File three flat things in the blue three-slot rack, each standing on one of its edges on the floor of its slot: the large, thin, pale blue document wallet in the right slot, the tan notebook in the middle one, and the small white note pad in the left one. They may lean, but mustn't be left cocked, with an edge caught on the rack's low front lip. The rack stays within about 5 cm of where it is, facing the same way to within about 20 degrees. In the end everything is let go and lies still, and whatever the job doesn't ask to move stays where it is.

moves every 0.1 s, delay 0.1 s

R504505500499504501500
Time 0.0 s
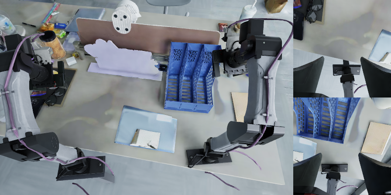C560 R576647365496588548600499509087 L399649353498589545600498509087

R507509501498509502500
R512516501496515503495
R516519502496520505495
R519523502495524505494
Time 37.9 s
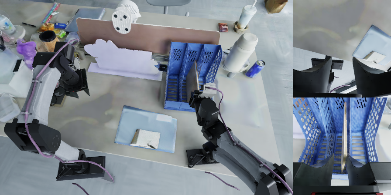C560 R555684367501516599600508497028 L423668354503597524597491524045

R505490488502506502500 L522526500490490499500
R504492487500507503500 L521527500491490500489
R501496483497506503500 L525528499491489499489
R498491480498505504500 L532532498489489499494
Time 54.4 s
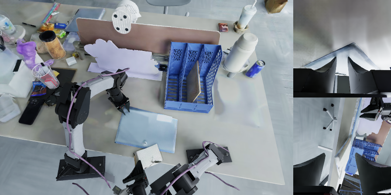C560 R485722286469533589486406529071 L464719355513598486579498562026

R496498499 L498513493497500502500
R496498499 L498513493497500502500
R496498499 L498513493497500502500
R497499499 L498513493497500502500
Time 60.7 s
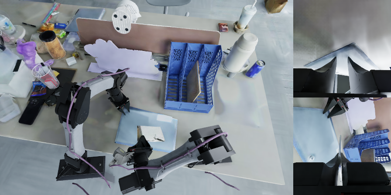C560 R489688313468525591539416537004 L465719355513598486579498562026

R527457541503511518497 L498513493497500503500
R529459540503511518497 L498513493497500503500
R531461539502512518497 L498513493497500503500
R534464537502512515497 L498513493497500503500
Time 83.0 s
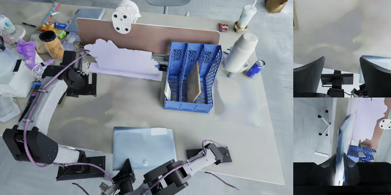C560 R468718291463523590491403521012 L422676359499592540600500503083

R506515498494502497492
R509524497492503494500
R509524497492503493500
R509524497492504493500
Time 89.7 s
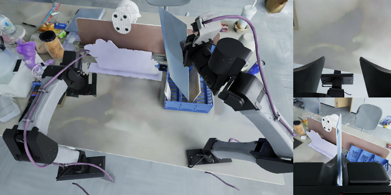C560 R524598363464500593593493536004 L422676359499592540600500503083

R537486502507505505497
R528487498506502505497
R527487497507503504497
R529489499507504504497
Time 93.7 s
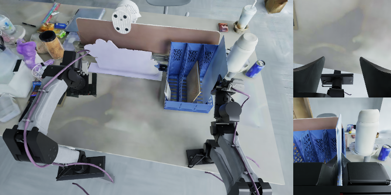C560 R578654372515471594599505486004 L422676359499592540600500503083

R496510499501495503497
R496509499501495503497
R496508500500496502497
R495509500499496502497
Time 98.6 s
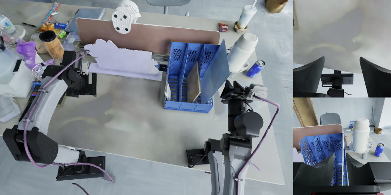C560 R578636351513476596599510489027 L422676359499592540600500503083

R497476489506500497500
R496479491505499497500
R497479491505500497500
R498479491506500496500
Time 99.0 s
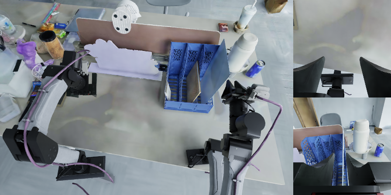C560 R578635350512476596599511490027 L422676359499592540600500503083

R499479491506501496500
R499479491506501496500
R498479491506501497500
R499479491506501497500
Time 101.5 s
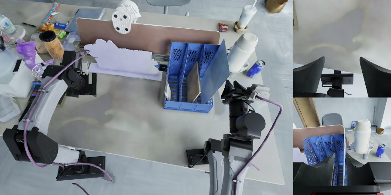C560 R577635350511475596599511492027 L422676359499592540600500503083

R502480492505503496500
R501480492505502496500
R502480492505503496500
R501480492505502496500
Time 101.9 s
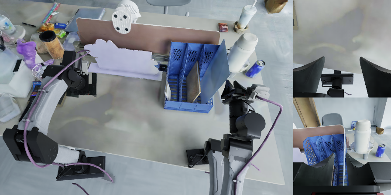C560 R577635350511475596599511492027 L422676359499592540600500503083

R502480491505503496500
R501480492505502496500
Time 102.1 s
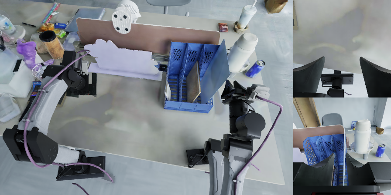C560 R577635350511475596599511492027 L422676359499592540600500503083

done
